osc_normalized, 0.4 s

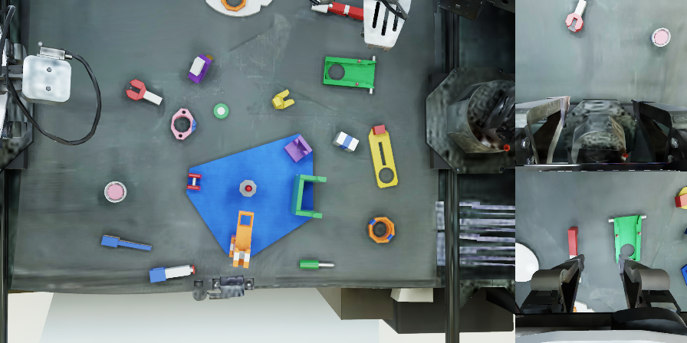R 151 -239 129, -1 -7 -100, -98 20 0, 43. L -5 290 244, 1 -7 -100, -100 0 -1, 63. Camera -122 0 852, 3 -6 -100, 0 -100 6

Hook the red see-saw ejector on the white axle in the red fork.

[0.200, -0.064, -0.185, -0.035, 0.013, -0.058, -0.22, 0.000, 0.000, 0.000, 0.000, 0.000, 0.000, -1.00]
